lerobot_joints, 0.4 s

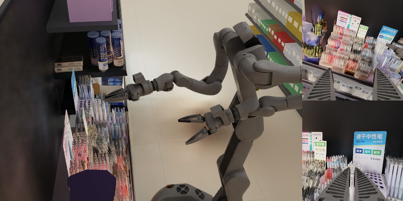R joints -70 1 -24 -124 -3 -38 -4, 665 17 352, 96 29 -6, 29 -96 3, 12. L joints 166 17 -16 -168 -36 -3 14, 316 263 302, 95 1 -32, 11 -95 28, 119. Camera 621 1561 1385, -10 -82 -56, -99 12 0
{"right_j1.pos": -69.7, "right_j2.pos": 1.3, "right_j3.pos": -24.0, "right_j4.pos": -123.6, "right_j5.pos": -3.3, "right_j6.pos": -37.6, "right_j7.pos": -4.5, "right_grip.pos": 10, "left_j1.pos": 166.2, "left_j2.pos": 17.0, "left_j3.pos": -15.8, "left_j4.pos": -168.3, "left_j5.pos": -36.2, "left_j6.pos": -3.4, "left_j7.pos": 14.2, "left_grip.pos": 99}

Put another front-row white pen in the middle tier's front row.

{"right_j1.pos": -66.8, "right_j2.pos": 2.4, "right_j3.pos": -23.7, "right_j4.pos": -119.5, "right_j5.pos": -3.0, "right_j6.pos": -36.7, "right_j7.pos": -4.3, "right_grip.pos": 11, "left_j1.pos": 166.2, "left_j2.pos": 17.0, "left_j3.pos": -15.8, "left_j4.pos": -168.3, "left_j5.pos": -36.2, "left_j6.pos": -3.4, "left_j7.pos": 14.2, "left_grip.pos": 99}
